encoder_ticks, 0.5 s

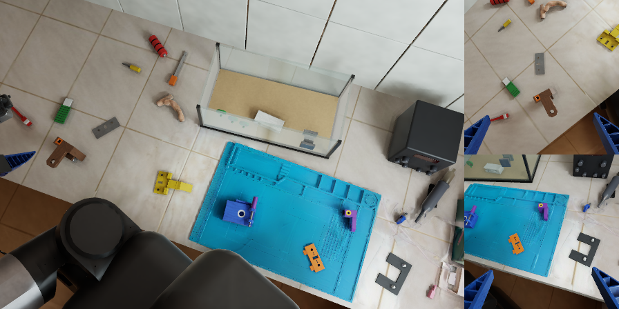R joints 51 -51 -67 -132 54 -73 48, 219 -331 254, 55 55 -63, 61 -78 -15, 97. L joints 111 32 93 -119 -32 -70 -12, 52 491 340, 48 1 -88, -32 -93 -19, 102. Camera 127 12 1055, 21 17 -96, 64 -77 0
2633,1462,1281,549,2668,1212,2598,97,3314,2412,3111,695,1684,1255,1906,102

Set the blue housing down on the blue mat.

2332,1421,1587,598,2808,1191,2421,96,3314,2412,3111,695,1684,1255,1906,102
